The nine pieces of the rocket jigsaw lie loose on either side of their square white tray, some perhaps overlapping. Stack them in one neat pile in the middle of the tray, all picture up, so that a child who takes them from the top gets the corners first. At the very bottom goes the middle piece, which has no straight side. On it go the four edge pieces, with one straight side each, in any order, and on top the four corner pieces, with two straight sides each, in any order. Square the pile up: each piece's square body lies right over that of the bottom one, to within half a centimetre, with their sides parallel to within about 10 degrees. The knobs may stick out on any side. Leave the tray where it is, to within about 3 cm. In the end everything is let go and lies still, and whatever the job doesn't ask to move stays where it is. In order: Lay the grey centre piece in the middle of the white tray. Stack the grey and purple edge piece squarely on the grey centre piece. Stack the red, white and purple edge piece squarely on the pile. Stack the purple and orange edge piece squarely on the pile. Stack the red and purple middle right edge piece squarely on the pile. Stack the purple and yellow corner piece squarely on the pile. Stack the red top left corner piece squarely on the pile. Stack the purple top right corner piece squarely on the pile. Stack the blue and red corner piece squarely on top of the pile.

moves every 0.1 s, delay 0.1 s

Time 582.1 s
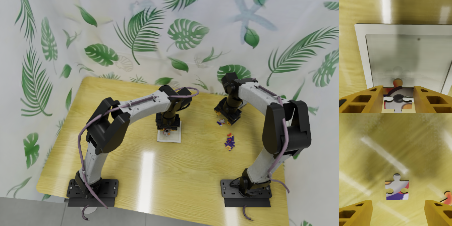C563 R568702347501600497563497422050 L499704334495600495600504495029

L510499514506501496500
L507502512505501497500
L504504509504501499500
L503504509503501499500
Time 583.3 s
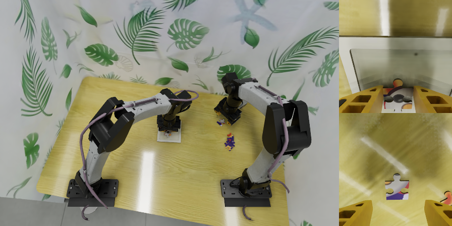C563 R568702347501600497563497422050 L501710335497600496600503494029

L505493510504501498500
L505493510504501498500
L505493509503500498500
L505493509503500498500
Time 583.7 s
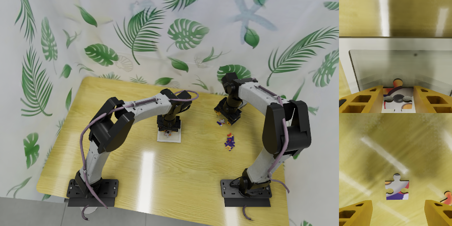C563 R568702347501600497563497422050 L501710335498600497600502493029

L503494508503500499500
L501497505
L500498503
L500499502
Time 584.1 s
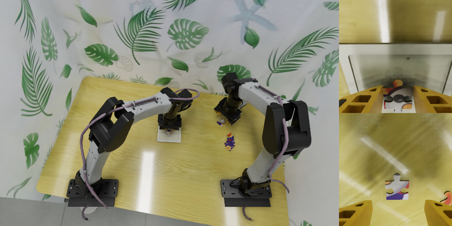C563 R568702347501600497563497422050 L502709337499600499600501493029

hold
hold
hold
L500499500500500500516
L500499500500500500516
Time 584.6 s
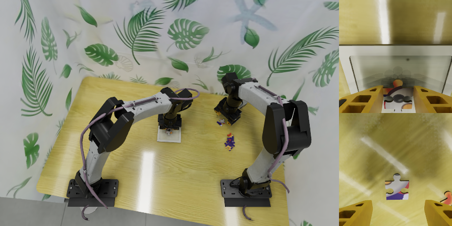C563 R568702347501600497563497422050 L502708337499600500600501493032

L500500500500500500509
hold
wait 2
R499504500 L501496500501500499506
R498507500500499500500 L502491501501500498506
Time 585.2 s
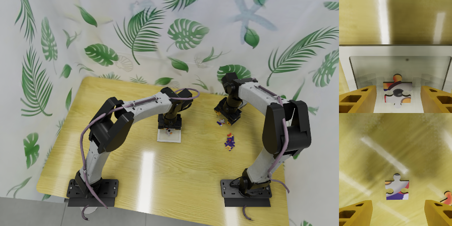C563 R568702347501600497563497422050 L502708337499600500600501493045

R498512499 L502479503503500495500
R499517496 L503467504505501493500
R501520492497499500500 L493455507507504492500
R502522488496499500500 L482447510508508491500
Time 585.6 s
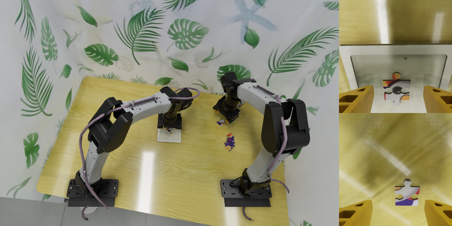C563 R567704350501600501563500423050 L503705338501600502600499492049

R502519487495499500500 L461456511506513495500
R502516488495499500500 L443472508503517501500
R502514489496499500500 L430490506500522505500
R501513489496500500500 L424499506499527507500
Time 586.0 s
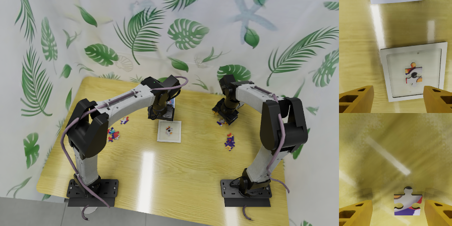C563 R567707350501600500564500423050 L492693343507599508598494482049

R502511488496500500500 L422506506498530507500
R502510488496500500500 L423509506497532506500
R502508488496500500500 L430515504497531505500
R502508489497500500500 L436519504497530503500
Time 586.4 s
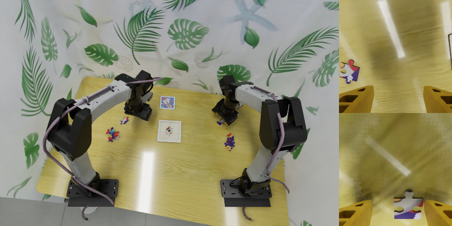C563 R567708350501600500564499423050 L466696347502600503592500460049

R502508489497500500500 L449519500497527502500
R501506491 L459517498497523501500
R501503495 L475513496498517500500
R500502497 L486511494498512500500
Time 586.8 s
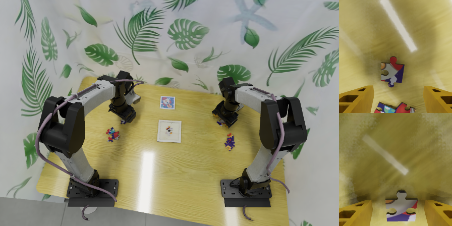C563 R568710347501600498564498423050 L449702351500600501579501439049

R500502497 L493508492498507500500
R500502497 L496506491498504500500
R500502497 L496505491
R500502497 L496505491
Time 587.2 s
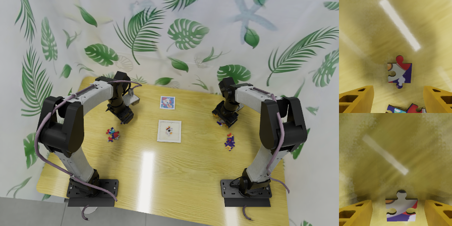C563 R568710347501600498564498423050 L448703351500600501575501434049

R500501497 L496504491
R500502497 L496504491
R500502497 L497502494
R501502497 L499499497
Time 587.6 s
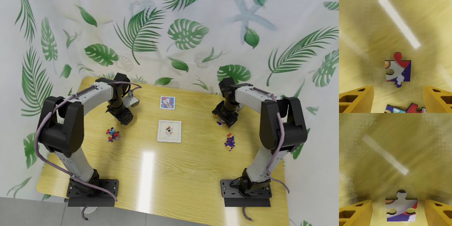C563 R568710347501600498564498423050 L447705349499600499575500434049

R500501497 L500498499
R500501497 L500497500
R500501497 L500497500
R501501497 L501497501
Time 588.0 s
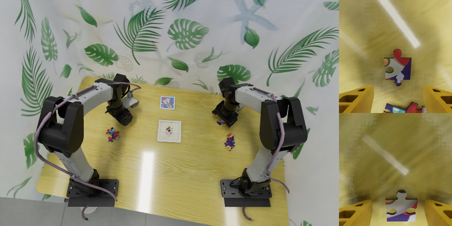C563 R568710347501600498564498423050 L447705349499600499575500434049

R501501497
R500501497
R500501497
R501501498499500500473
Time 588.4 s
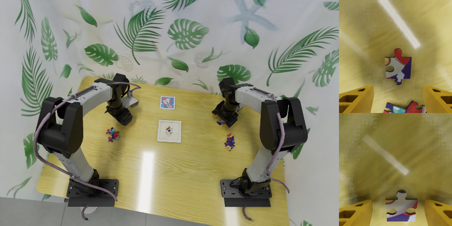C563 R568710347501600498564498423050 L447704349499600500575500434049

R501501498498500500473
R500501499499500500488
hold
hold
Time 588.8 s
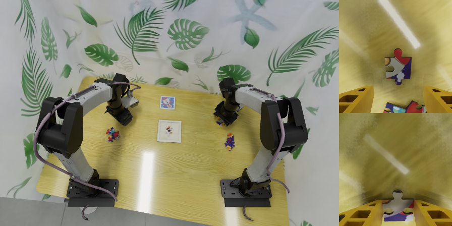C563 R567710347500600498564498423029 L447704349499600500575500434049

hold
R500496502501500500506
R500491504503500500500
R498480507507499501500
R496468511512499501500
R487457509512496502500
R477451508512493502500
R461457507509487502500
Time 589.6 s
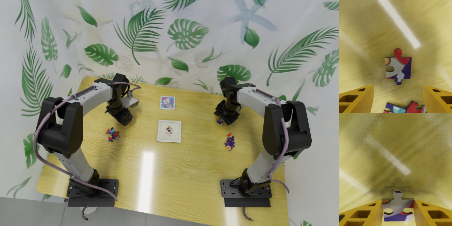C563 R566705346500600500566500425029 L447704349499600500575500434049

R450461511509484502500
R439466510508481502500
R433470507507479502500
R428476505505477502500
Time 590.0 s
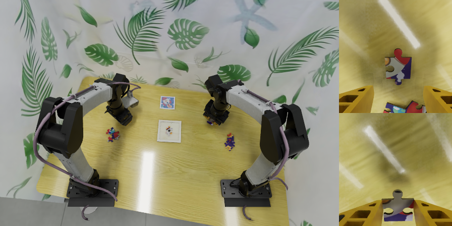C563 R550698343500600501580501440029 L447704349499600500575500434049

R426482503503476501500
R426485502502476501500
R426485502502476501500
R432488503502478501500
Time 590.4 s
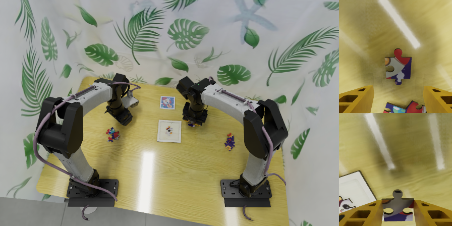C563 R524696340503600497595496468029 L447704349499600500575500434049

R437491503503480502500
R449497504503484502500
R458500504503486503500
R472499506503491503500
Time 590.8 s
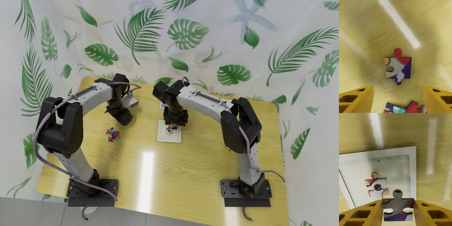C563 R509698338505600496599494486029 L447704349499600500575500434049

R481496507504495503500
R486496508504498504500
R487498509505499504500
R488501508505499504500
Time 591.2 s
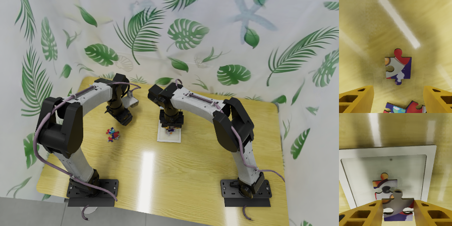C563 R506702338506600495599494491029 L447704349499600500575500434049

R490505506504499503500
R493506504503499502500
R494506503
R494504503502499502500
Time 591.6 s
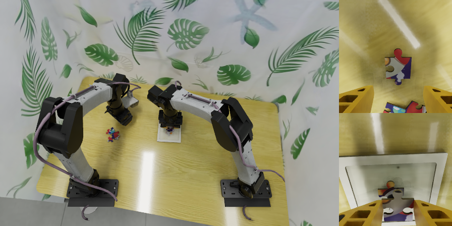C563 R505705339505600496599495491029 L447704349499600500575500434049

R494502503503499502500
R493500503503499502500
R494499503502499502500
R493497504503499502500
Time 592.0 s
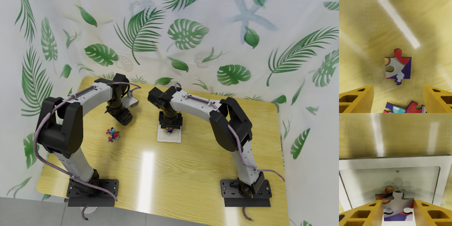C563 R505707338505600496599495491029 L447704349499600500575500434049

R493497504503499502500
R493496504503500502500
R493496504503500502500
R494496503
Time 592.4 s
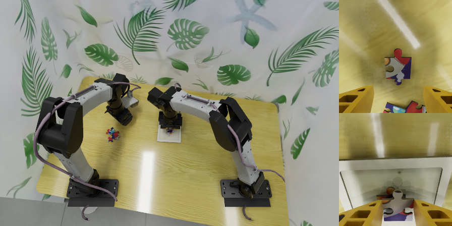C563 R504707338504600496600495492029 L447704349499600500575500434049

R496496503
R497496503
R498496503
R498496503
R498496503
R498497503
R498496503
R498497502
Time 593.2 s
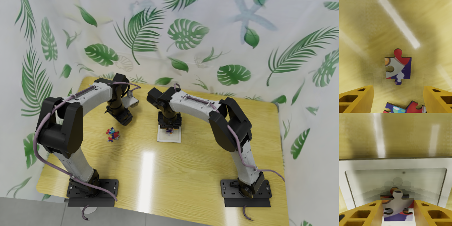C563 R504707339504600498600496492029 L447704349499600500575500434049

R498497502
R499497502
R499497501
R500498501
hold
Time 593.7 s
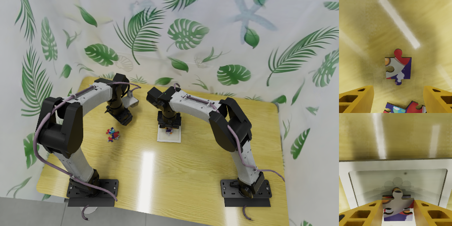C563 R503706339503600498600497492029 L447704349499600500575500434049

hold
R499500497
R497501494
R498501494
R500502494
R503502496
R503502496
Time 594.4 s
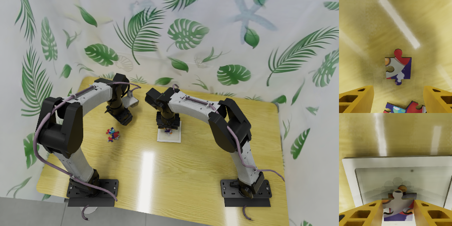C563 R502706339502600499600498492029 L447704349499600500575500434049

R504502496
R504502496
R504502496
R503501496
R502500498
hold
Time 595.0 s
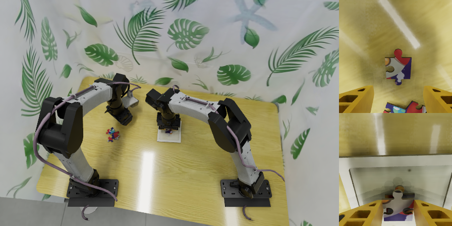C563 R502707338503600498600497492029 L447704349499600500575500434049

hold
R500498500
hold
hold
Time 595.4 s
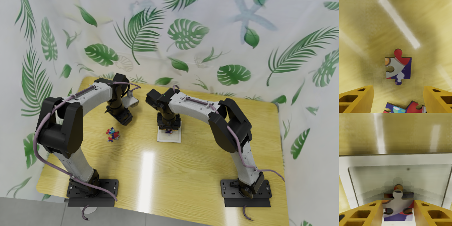C563 R502707338503600498600497492029 L447704349499600500575500434049

hold
hold
R500500500500500500516
R500500500500500500516
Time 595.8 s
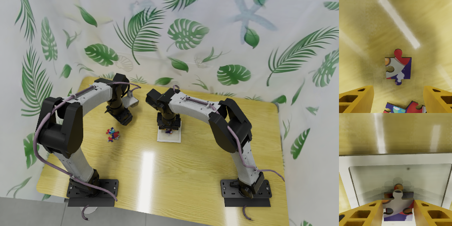C563 R502707338503600499600497492035 L447704349499600500575500434049

R500500500500500500509
hold
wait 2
R499496501500500501506 L500503500
R498491501501500502506 L501506500
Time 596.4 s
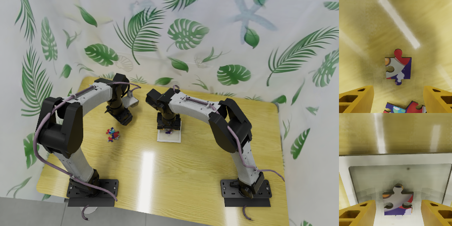C563 R502707338503600499600497492045 L447704349499600500575500434049

R498478502503500504500 L501511500
R498467503505500506500 L500515497
R509460502506500507500 L498519494497500501500
R520459500506501506500 L497523490495499501500
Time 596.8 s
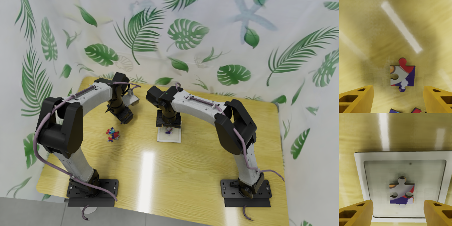C563 R502698338496600504600504492049 L448704352501600505575503434049

R539469495502501502500 L496525487493499502500
R554479494500502499500 L495525485492500502500
R568492491498502497500 L495522485493500502500
R575498488497502496500 L495520486494500502500
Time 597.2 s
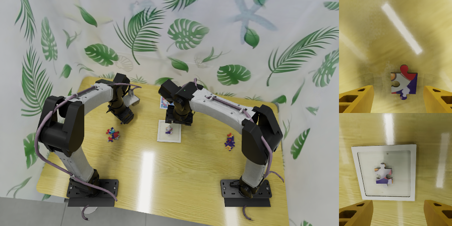C563 R514688337493599508599508488049 L448706352501600505575502434049

R580503487496501495500 L496519486494500502500
R582505486496500495500 L496518486493500502500
R581513485495499495500 L495517486493500502500
R579519485494498496500 L495517486493500502500
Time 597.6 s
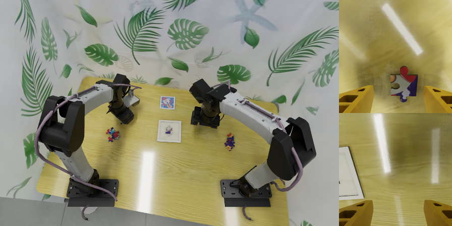C563 R541688333498600506598504481049 L448707352501600505575502434049

R571525485494497496500 L495516486494500502500
R563528487494496497500 L496516486494500502500
R548527490495495499500 L497513489495500502500
R539525492496495499500 L498508494497500501500
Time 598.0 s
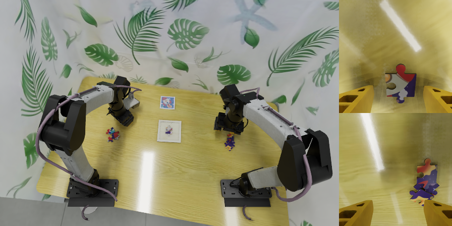C563 R566696328501600501597499476049 L447710350500600501575501434049

R524519495497494500500 L499503497
R513514496497495500500 L499502498
R506509498498495500500 L499502498
R503507498498497500500 L499502498
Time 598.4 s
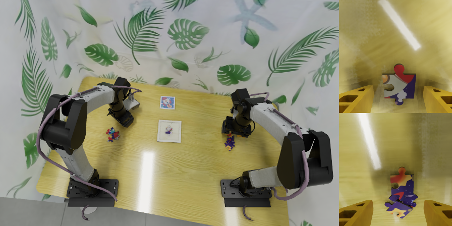C563 R573701327502600500598498478049 L447711349500600500575500434049

R503505498498498500500 L499502498
R503504499 L500502498
R503504499 L500502498
R503504499 L499502498
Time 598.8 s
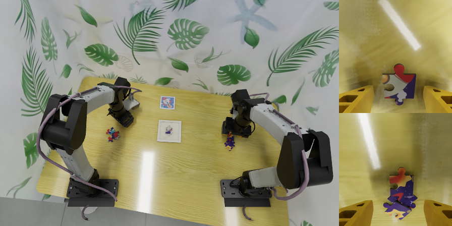C563 R573701327502600500598498480049 L447711349500600500575500434049

R502504499 L499502498
R501504499 L499502498
R500503499 L500502498
R500503499 L500502498
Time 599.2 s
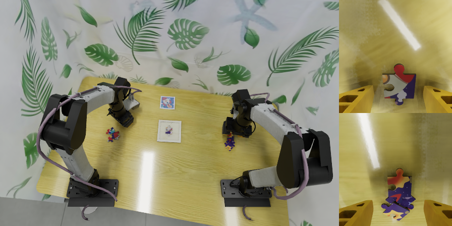C563 R574702327502600499598498481049 L447711349500600500575500434049

L500502498
L499502498
L499502498
L499502498
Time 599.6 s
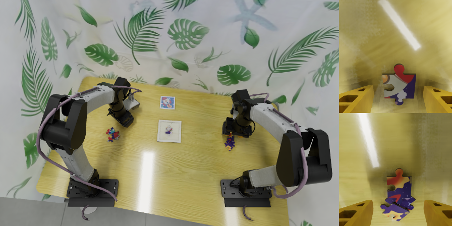C563 R574702327502600498598498481049 L447711349500600500575500434049

L500502498499500500474
L500502498499500500474
L499502498499500500488
L499502498499500500495
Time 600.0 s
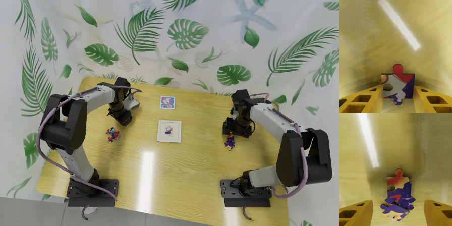C563 R574702327502600498598498481049 L447711349500600500575500434029

L500502498499500500495
L500502498499500500495
L500497500501500500505
L501492502503500499500
L503481505507499498500
L506470508511499496500
L516459505511495496500
L527450504511492495500
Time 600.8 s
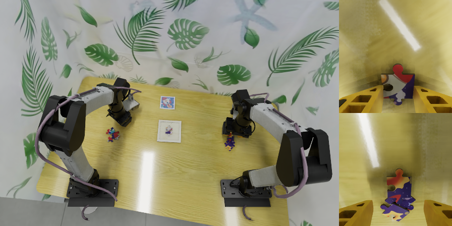C563 R574702327502600498598498481049 L447709349501600502576501435029

L543454498508486495500
L555458500507481494500
L566463497506475494500
L571468494504471495500
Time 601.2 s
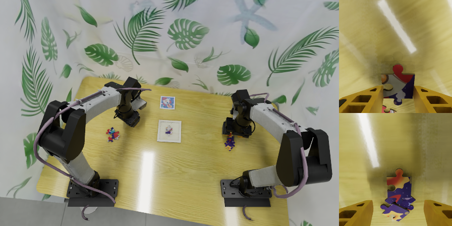C563 R574702327502600498598498481049 L460701344501600503581500442029

L573476491501468497500
L572482488499466498500
L567486490500467499500
L564488491502468499500
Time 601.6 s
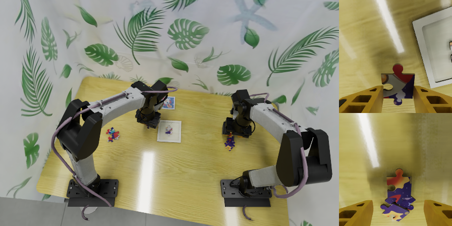C563 R574702327502600498598498481049 L483698337499600499593500463029

L553493495503473499500
L544497497503477499500
L528497502503483498500
L519495505504488497500
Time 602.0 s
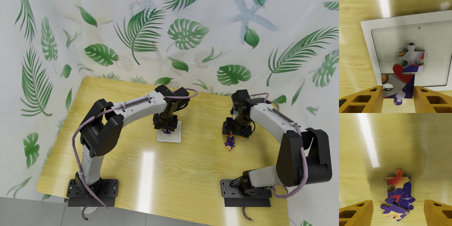C563 R574702327502600498598498481049 L498701332496600497599503485029

L513495507504493497500
L512497507505496496500
L511501507504498497500
L507503505503499498500
